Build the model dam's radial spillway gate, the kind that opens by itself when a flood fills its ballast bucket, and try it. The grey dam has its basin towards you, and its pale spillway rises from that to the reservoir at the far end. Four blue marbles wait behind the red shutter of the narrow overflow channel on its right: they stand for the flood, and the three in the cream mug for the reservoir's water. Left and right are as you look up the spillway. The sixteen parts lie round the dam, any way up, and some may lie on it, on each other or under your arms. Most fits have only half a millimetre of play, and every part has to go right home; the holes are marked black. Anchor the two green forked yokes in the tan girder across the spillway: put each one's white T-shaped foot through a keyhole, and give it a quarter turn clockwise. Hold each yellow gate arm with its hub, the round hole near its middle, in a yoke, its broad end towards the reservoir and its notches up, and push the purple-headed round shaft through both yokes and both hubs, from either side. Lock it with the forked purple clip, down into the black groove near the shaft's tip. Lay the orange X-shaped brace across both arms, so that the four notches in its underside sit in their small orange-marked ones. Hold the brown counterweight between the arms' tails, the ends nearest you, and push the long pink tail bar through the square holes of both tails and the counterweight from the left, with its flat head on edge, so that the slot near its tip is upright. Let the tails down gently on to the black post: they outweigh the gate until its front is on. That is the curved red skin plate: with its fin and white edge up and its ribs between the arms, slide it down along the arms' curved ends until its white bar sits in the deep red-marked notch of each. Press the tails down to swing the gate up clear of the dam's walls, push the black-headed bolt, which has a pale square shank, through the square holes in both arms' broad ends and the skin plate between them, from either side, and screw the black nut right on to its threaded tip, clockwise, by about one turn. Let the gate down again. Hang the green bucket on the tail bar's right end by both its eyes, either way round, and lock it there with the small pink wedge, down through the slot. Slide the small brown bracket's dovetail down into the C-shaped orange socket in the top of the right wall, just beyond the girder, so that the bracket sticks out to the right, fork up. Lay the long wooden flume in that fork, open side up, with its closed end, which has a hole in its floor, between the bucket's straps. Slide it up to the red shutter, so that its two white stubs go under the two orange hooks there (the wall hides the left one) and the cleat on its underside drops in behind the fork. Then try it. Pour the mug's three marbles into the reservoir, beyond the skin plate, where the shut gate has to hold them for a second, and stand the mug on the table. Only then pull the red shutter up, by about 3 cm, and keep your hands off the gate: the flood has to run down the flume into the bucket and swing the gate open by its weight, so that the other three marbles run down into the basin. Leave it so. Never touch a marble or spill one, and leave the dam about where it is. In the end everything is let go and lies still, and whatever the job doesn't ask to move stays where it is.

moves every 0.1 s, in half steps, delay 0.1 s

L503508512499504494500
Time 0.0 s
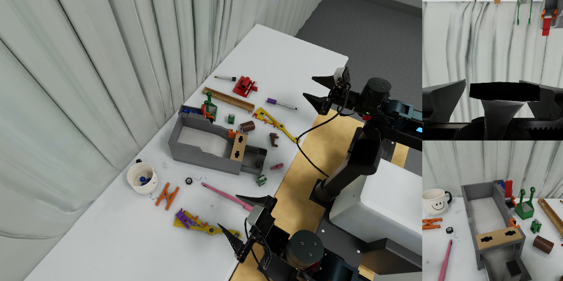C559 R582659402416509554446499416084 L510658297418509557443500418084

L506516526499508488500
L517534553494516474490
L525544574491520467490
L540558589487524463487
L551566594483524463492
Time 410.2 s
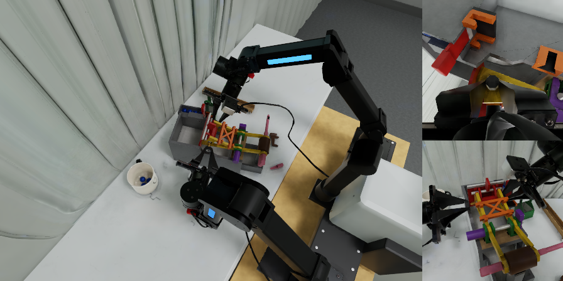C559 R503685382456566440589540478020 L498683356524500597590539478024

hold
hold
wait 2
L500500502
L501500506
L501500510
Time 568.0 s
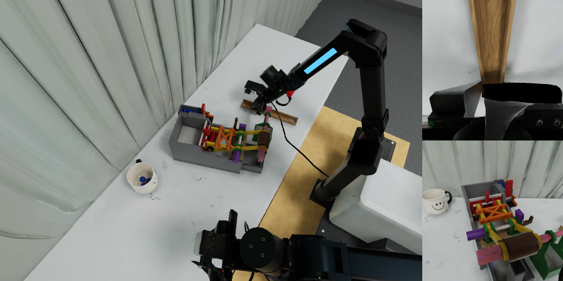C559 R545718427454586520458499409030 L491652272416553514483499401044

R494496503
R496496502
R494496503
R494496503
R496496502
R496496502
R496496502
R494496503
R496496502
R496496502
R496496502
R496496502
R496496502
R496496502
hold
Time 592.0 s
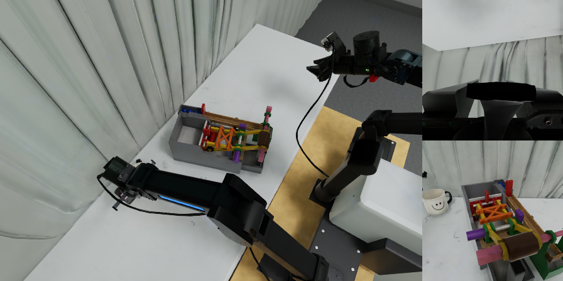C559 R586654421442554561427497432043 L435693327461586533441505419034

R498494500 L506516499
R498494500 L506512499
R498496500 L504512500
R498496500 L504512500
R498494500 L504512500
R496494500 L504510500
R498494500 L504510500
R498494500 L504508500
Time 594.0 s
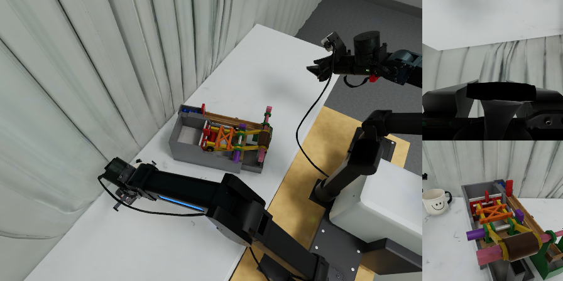C559 R586654421442554561427497432043 L436694327462587533441505419034

hold
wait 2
L498510502
L492518505
L487526509
L485526511
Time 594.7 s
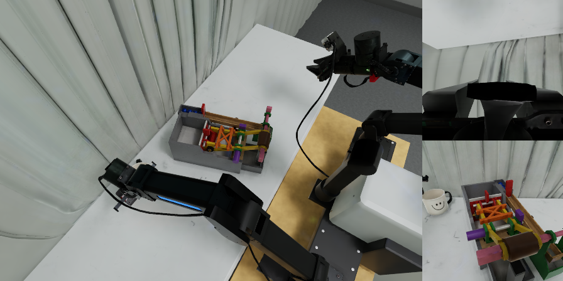C559 R586653421441553561427497431043 L435696327463587532441505419034

L487524511
L491514509
L493510507
L490510505
L490512505
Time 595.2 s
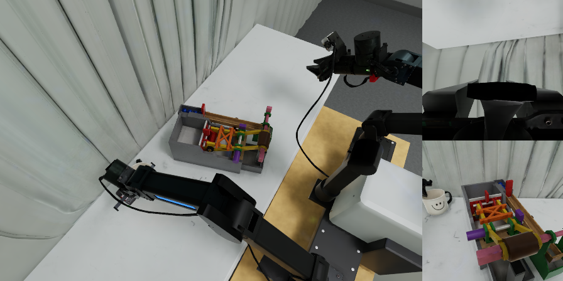C559 R586653421441553561427497431043 L433702329463587533440505420034

L492512505
L492508505
L492508505
L492508505
L494506503
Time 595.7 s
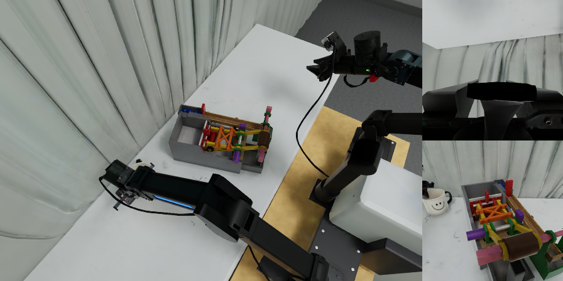C559 R586653421441553561427497431043 L432705331463587533440505420034

L496502500
L496500500502498502466
L496500498502498502466
L500500498500498500482
L504502498500500498494
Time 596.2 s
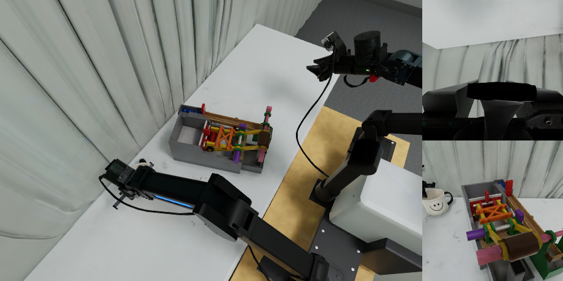C559 R586653421441553561427497431043 L431705332462586533440505420006

L504504498500500498494
L504504498500500498494
L504504498
L504504498
L504502498
L504502498
L504504498
L504504498
L504502498
L504502498
L504502498
L504502498
L504504498
L504504498
L504502498
L504502498
L504502498
L504502498
L504504498
L504504498
L504502498
L504502498
L504502498
L504502498
L504504498
L504502498
L504502498
L504502500
hold
L502494498
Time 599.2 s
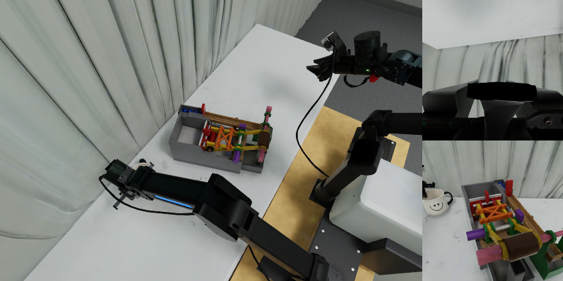C559 R586653421441553561427497431043 L431705331462586534440505420007

L502486500
L502468500
L500450500
L494432503
L485416509505500508494
L477416514507500513494
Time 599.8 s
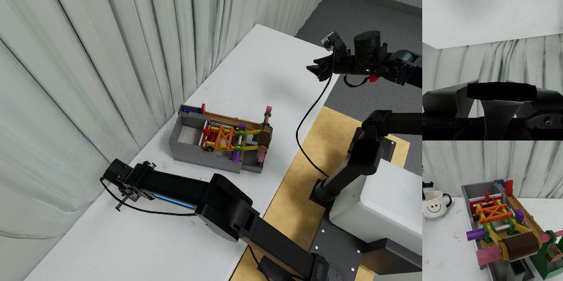C559 R586653421441553561427497431043 L435703329469590530441506420007

L477426516509500513494
L479446514507500511494
L481460514507500511494
L481462514507500511494
L479462514507500511494
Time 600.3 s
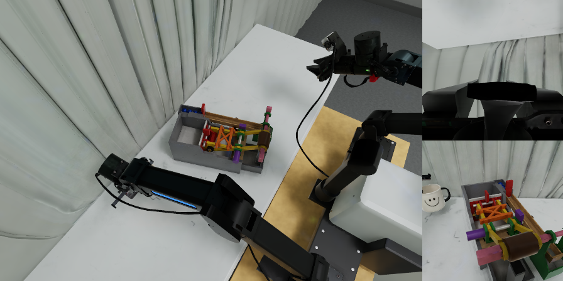C559 R586653421441553561427497431043 L434697329468590530441506420007

L479462514507500511494
L479462516509500511494
L479462516509500513494
L479462516509500513494
L479462516509500513494
L477460516509500511494
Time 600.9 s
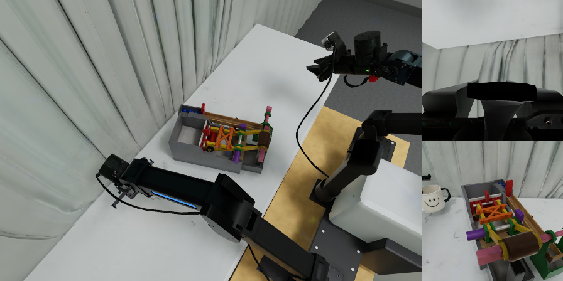C559 R586653421441553561427497431043 L434697329468590530441506419007

L477458516509500511494
L479458516509500511494
L479464516507500511494
L479464516507500511494
L479464516509500511494
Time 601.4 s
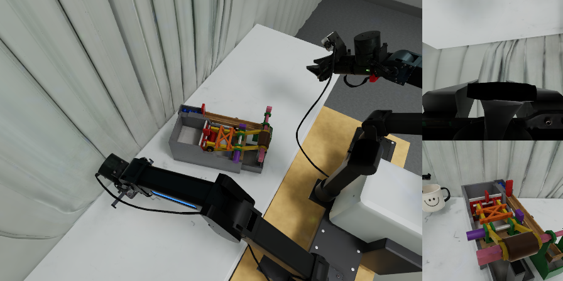C559 R586653421441553561427497431043 L434697329468590530441505419007

L479464516509500511494
L479464516509500511494
L479464516509500511494
L479464516509500511494
L479464516509500511494
L479464516509500511494
L483468516507502511494
L489476511505502508494
L495486507
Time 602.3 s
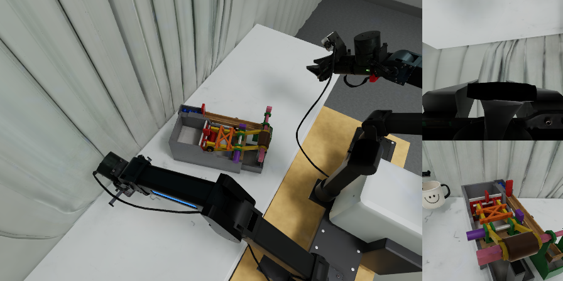C559 R586653421441553561427497431043 L432694330465588531441505419007

L498492504
L498494504
L498494504
L498496504
L500498504
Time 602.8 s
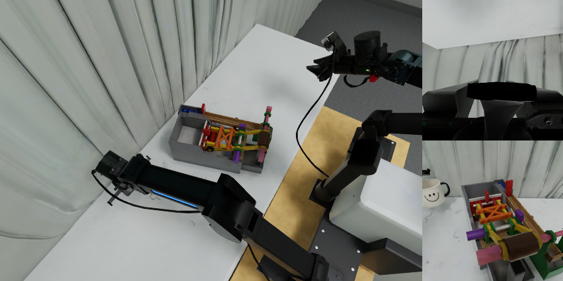C559 R586653421441553561427497431043 L432693330464587532441505419007

L500498504
L501488512500506504494
L504480522499512508494
L510458539496526518494
L515438559492536527494
L520426570489542533494
L522426568487544533494
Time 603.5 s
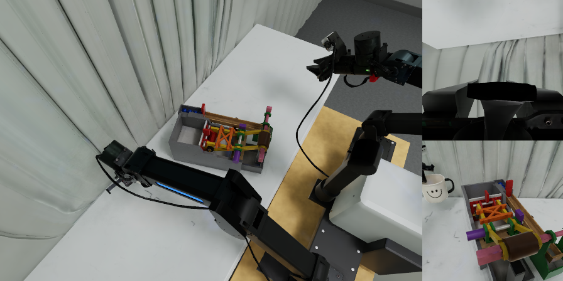C559 R586653421441553561427497431043 L433687336461585535431498428007

L526426562485544535494
L528424560485544535494
L527420558486542539494
L529422558486540539494
L534428561486542541494
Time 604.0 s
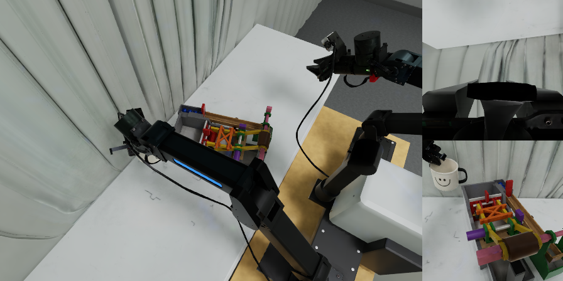C559 R586653421441553561427497431043 L441670352455578543413473459007

L540438565484544544494
L546452568482546548494
L551464570483546552494
L555468569485546556494
L554466567485546558494
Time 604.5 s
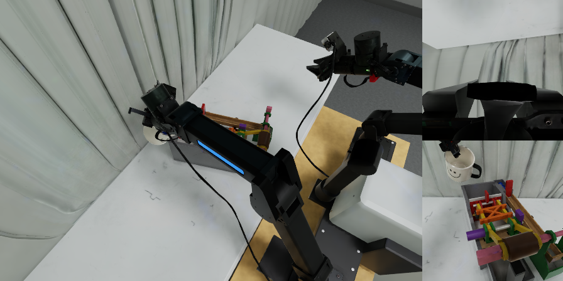C559 R586653421441553561427497431043 L454658370451568554420440501007

L554460559487542557494
L551458554489536557494
L536464537494524545494
L520470524497516534494
L501476508500506522494
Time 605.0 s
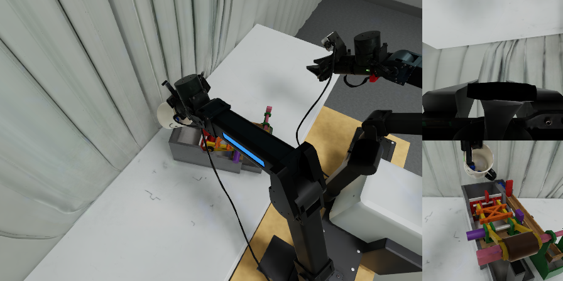C559 R586653421441553561427497431043 L469654383450556566449419530007

L490480501501498514494
L488482499503496510494
L490484497503496508494
L490484499503496508494
L490484499503496508494
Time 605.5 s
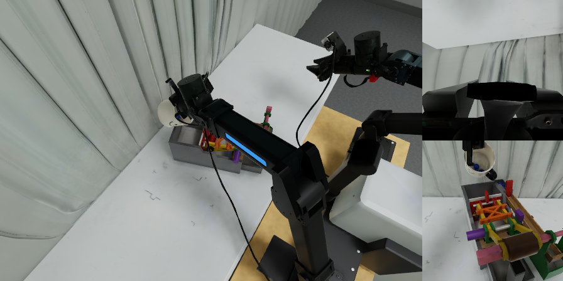C559 R586653421441553561427497431043 L470654384449555567453418532007

L490484499503496508494
L490484499503496508494
L488484499503496508494
L490484499503496508494
L492486499503496508494
L492488499503496506494
L492488499503496506494
L492488499501498506494
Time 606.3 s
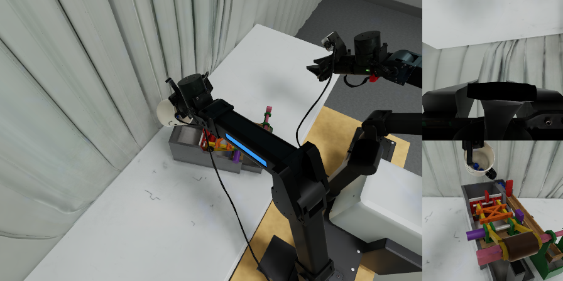C559 R586653421441553561427497431043 L470653384448554567454417531007

L494488501503498506494
L494490499
L494488499502496504494
L494488501
L492490499
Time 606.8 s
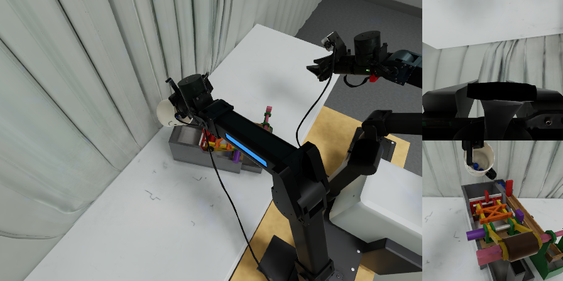C559 R586653421441553561427497431043 L470653384448554567454417532007

L492488499
L492488501
L492488501
L492488501
L492488501
L492488501
L494490501
L496494500
L498496500
hold
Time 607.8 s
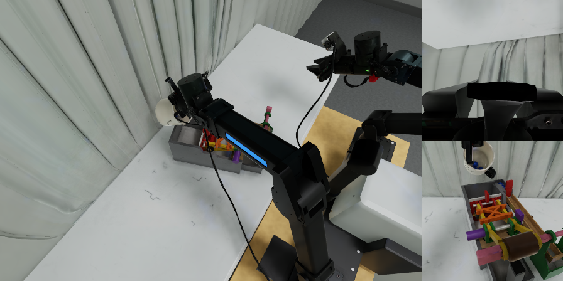C559 R586653421441553561427497431043 L469652384447553566455416531007

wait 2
L500500500501500506494
L500502500501500510494
L498506498500498520494
L500508500501498528494
L500506500503498532494
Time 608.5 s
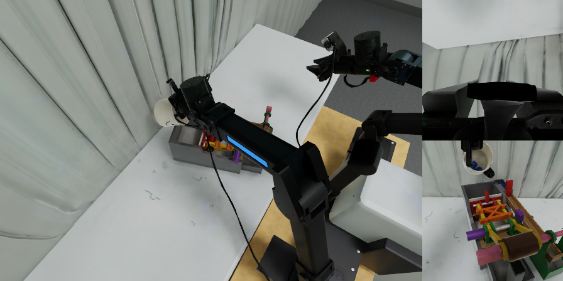C559 R586653421441553561427497431043 L468653383443549566459413529007

L498500500503498534494
L496496500505498536494
L494496501507498535494
L496500500507498533494
L500506500507498532494
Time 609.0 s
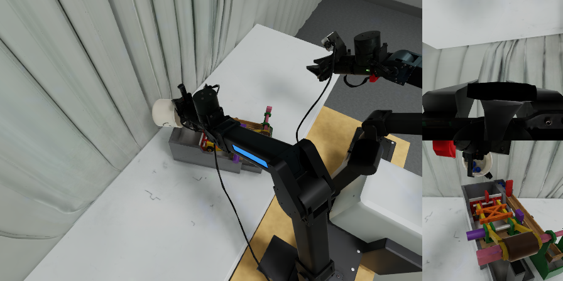C559 R586653421441553561427497431043 L468655383433532567481405526007

L504516498505498528494
L506518499504500526494
L506510497504500524494
L508502497504500522494
L510498497504498520494
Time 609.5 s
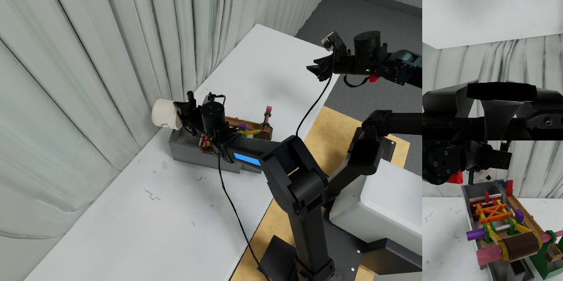C559 R586653421441553561427497431043 L469657383428513568502402521006

L512498497504498520494
L512502497502500518494
L512504497502500518494
L512506495501498516494
L514508495501498516494
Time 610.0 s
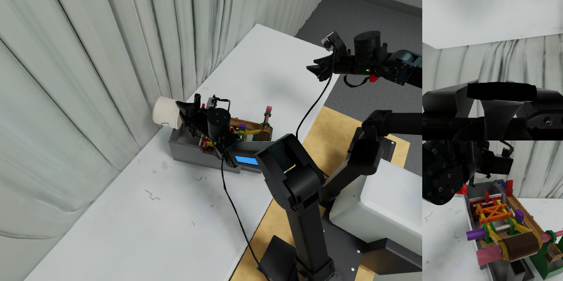C559 R586653421441553561427497431043 L472656383427501568515403517006

L514508497502500518494
L514508497502500518494
L514506495502500520494
L516506495502500520494
L518508494502500522494
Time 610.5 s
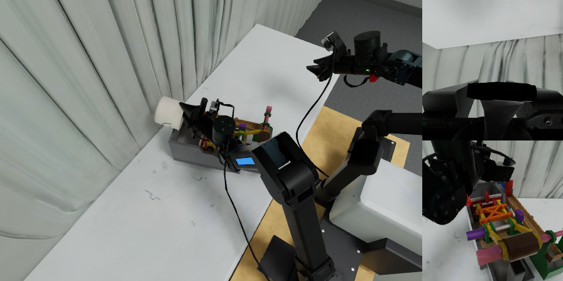C559 R586653421441553561427497431043 L474657382427490568527405515006

L520510494502500522494
L516508497501500516494
L514508497501500514494
L514508497501500516494
L512512497499500512494
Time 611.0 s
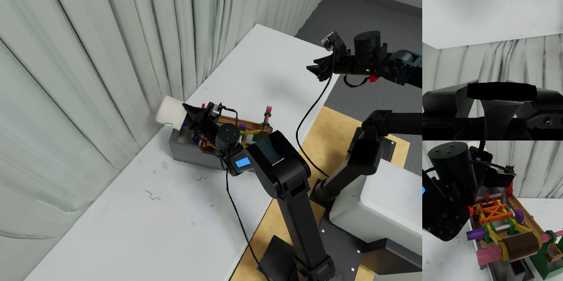C559 R586653421441553561427497431043 L477656381429478567539409511006

L510514499497500506494
L506516501494500503494
L504520502494500501494
L502522502494500499494
L502522502494500499494
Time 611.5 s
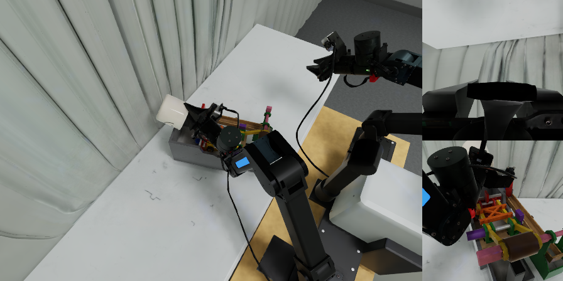C559 R586653421441553561427497431043 L478655381430474566543410510006

L502520502494502499494
L502520502494502499494
L504520502494502499494
L504520502494502499494
L504520502494502499494
L504520502494502499494
L502520502494502499494
L502518502494500501494
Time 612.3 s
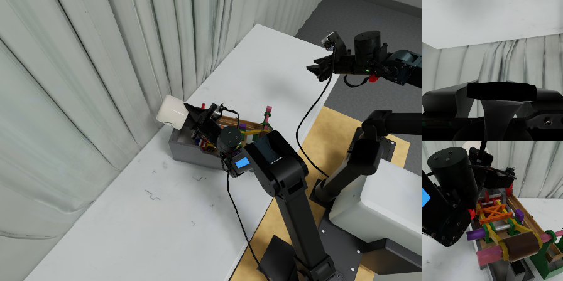C559 R586653421441553561427497431043 L478656381430474566543410510006

L502514502
L500512500
L500510500
L502508500
L502508500
L500508500
L500508500
L502508500
L502508500
L500508500
L500508500
L500508500
L502508500
L500508500
L500506500
L502506500
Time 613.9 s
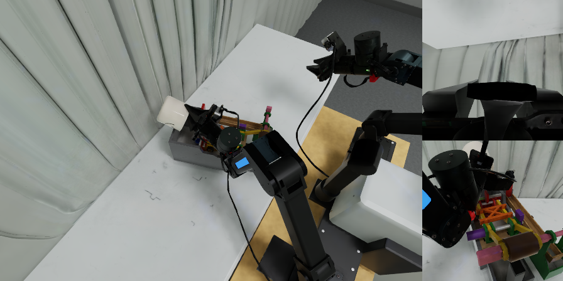C559 R586653421441553561427497431043 L478657381430475567543410511006

L502506500
L500506500
L504502498498500504494
L508498497501500508494
L514496497501500516494
L518494498502500522494
L514496503492494519494
L509498507481488516494
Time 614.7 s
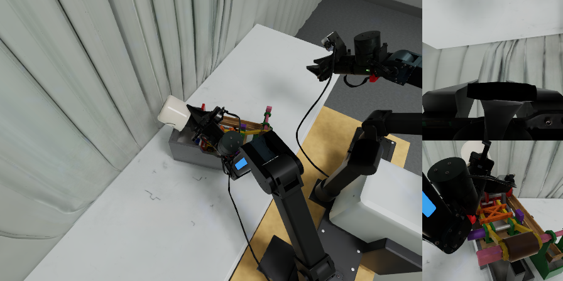C559 R586653421441553561427497431043 L480657380432468566550414511006

L503502512469482513494
L497504514461478512494
L495504514463478509494
L495506512467478509494
L498502502490494503494
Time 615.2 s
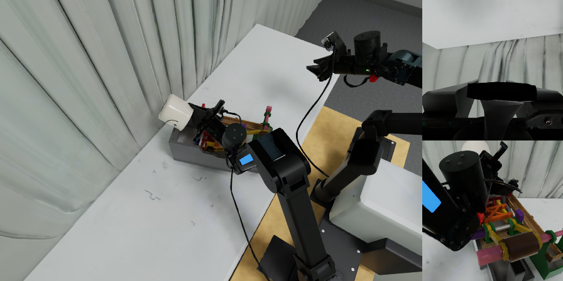C559 R586653421441553561427497431043 L481658383426477563555426538006

L499494492514508497494
L503488488532520493494
L503488484539524492494
L505496488533522493494
L505498489528520493494
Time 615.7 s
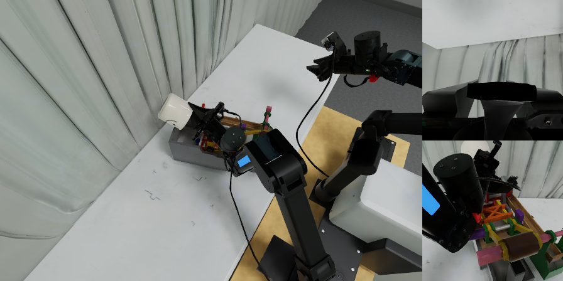C559 R586653421441553561427497431043 L481656381431469565556420521006

L506498495516512495494
L504500498508506497494
hold
hold
hold
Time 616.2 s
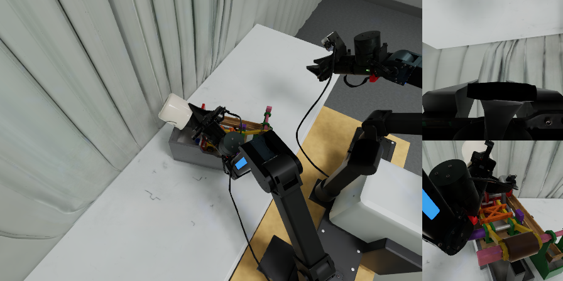C559 R586653421441553561427497431043 L481656381434465566554417510006

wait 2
L502496498
L502496498
L502494498
L502494498
L502494496
L502492496
L502492496
L500492498
L500492498
L502492498
L502490498
L502490496
L500490496
L500490498
L502490498
L502490498
L500490498
L500490496
L502490496
L502490498
L502490498
L500490496
L494490499502500496494
L492490501499500490494
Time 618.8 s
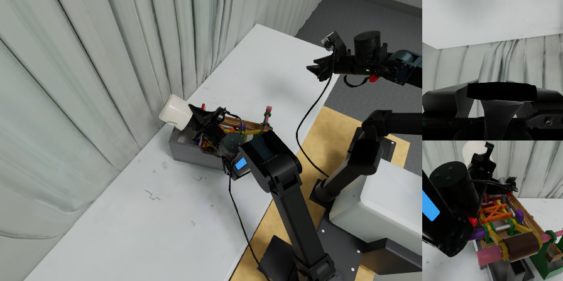C559 R586653421441553561427497431043 L481657381434466567554416510006

L478496506494500474494
L465506509488500461494
L455514510483500449494
L453520510483498443494
L455514510483498441494
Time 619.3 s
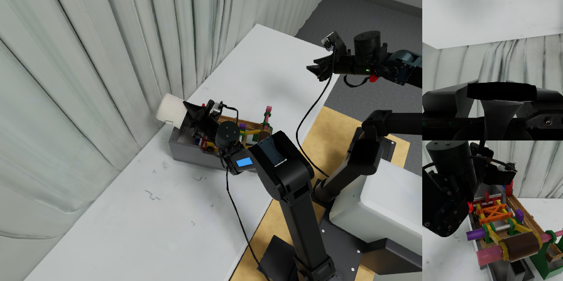C559 R586653421441553561427497431043 L476655382429485569533406513006

L461508510483498443494
L468500505483498443494
L478498502483500441494
L492496497483500441494
L499496492483500441494
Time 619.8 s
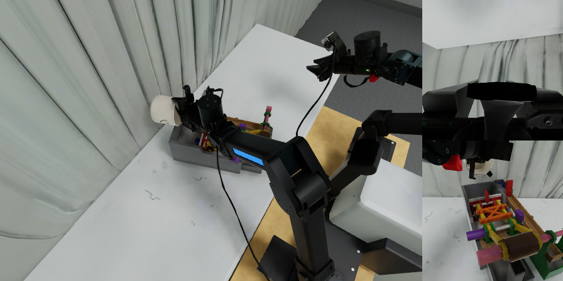C559 R586653421441553561427497431043 L468653385430522568491403523006

L497500484485494441494
L490504477489490441494
L464508457498474438494
L442518441504460435494
L428524420508448433494
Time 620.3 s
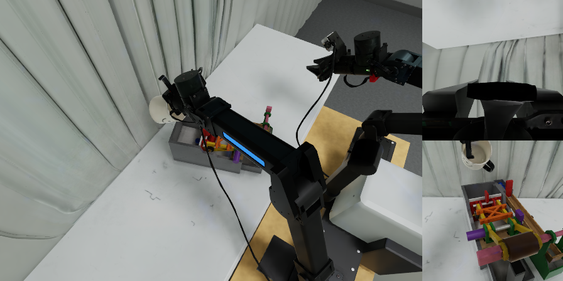C559 R586653421441553561427497431043 L462649382441551563450416521006

L428522410514442434494
L437526407516440438494
L448534410517440440494
L460560419515444446494
L467580427514450453494
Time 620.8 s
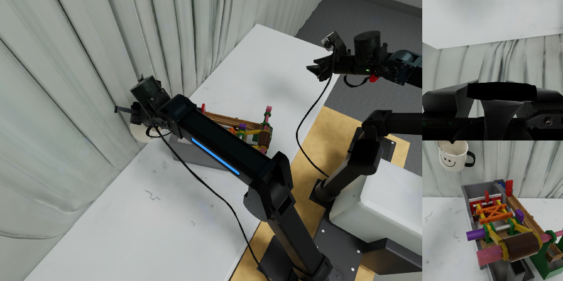C559 R586653421441553561427497431043 L443652363442568545419446478006

L472596434512454459494
L474602436512456461494
L476602438513456465494
L478602436513456465494
L482600433513454467494
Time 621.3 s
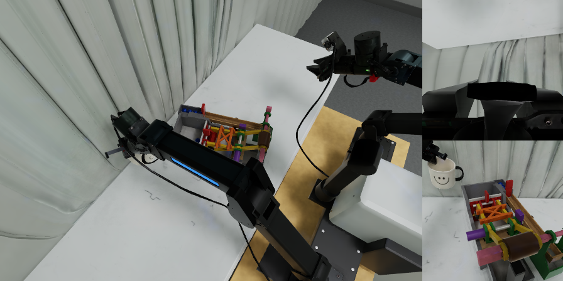C559 R586653421441553561427497431043 L434673349447578534423472443006

L486600431513454467494
L492594432511456469494
L498590436511458471494
L506566451508468477494
L509546467504478482494
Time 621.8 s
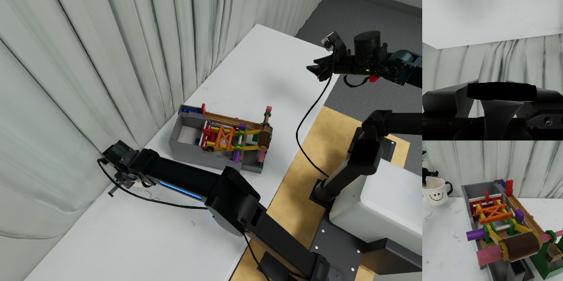C559 R586653421441553561427497431043 L429692335452584526442491419006

L512524483501488486494
L515514491499496490494
L516510495499498490494
L516510495497500490494
L518508494497500490494
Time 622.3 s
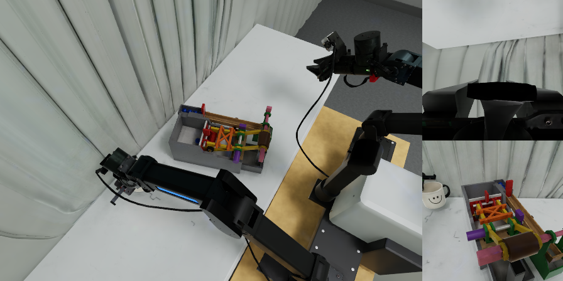C559 R586653421441553561427497431043 L428697331453585524450496414006

L518508494497500490494
L518508494497500490494
L518508494495500490494
L518508494495500492494
L517508492495500492494
L515508491495498492494
L515508493495500492494
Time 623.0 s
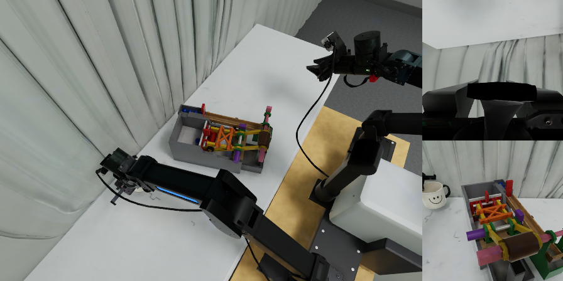C559 R586653421441553561427497431043 L429697331453585524449497414006

L515508493495500492494
L515508491495498490494
L515508491495498490494
L517508490495500490494
L517508492495500492494
L517508492495500492494
L515508493495500492494
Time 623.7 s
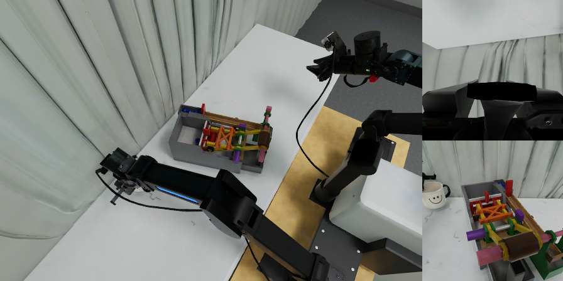C559 R586653421441553561427497431043 L428697331453585524449497414006

L515506493495500492494
L515506493495500492494
L515506491495500492494
L515506491495500492494
L515506493495500492494
L515506493495500492494
L519508490495500490494
L523510488495498488494
L525510488495498486494
L525510488493500487494
L519506492495500490494
L516504495495500492494
